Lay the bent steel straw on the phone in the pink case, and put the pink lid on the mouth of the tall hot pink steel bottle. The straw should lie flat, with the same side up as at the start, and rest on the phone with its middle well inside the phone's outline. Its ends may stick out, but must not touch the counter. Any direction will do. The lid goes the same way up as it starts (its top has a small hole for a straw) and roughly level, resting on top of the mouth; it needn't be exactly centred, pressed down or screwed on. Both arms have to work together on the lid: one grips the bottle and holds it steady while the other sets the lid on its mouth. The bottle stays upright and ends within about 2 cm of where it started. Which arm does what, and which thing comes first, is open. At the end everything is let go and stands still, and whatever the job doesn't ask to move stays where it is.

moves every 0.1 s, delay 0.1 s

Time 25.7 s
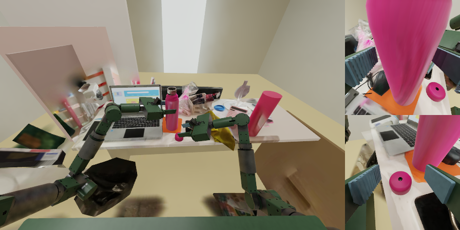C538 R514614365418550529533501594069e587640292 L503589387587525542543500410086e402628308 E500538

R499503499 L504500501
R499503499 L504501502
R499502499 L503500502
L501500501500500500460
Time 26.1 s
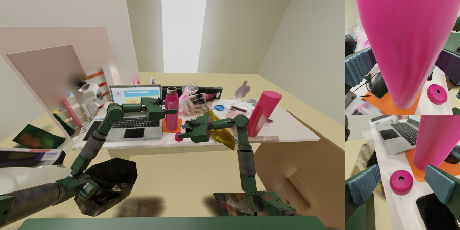C538 R514615364418550529533501594069e587641291 L504590387587525542543500410086e403628308 E500538

L500500500499500500460
L500499500500500500460
L500500500500500500460
L500500500500500500460
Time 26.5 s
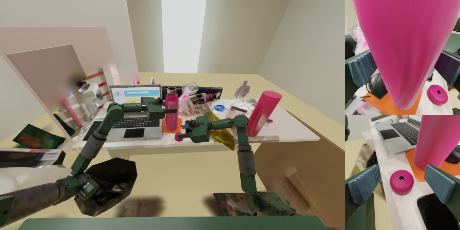C538 R514615364418550529533501594069e587641291 L504590388587525542543500410074e403628308 E500538

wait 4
R498505500
R496510501
R495511501
R495511501
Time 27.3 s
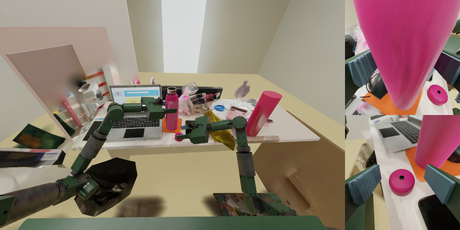C538 R512618365418550529533500594069e587642289 L504590388587525542543500410074e403628308 E500538

R496511500
R497510500
R498509500
R499508500
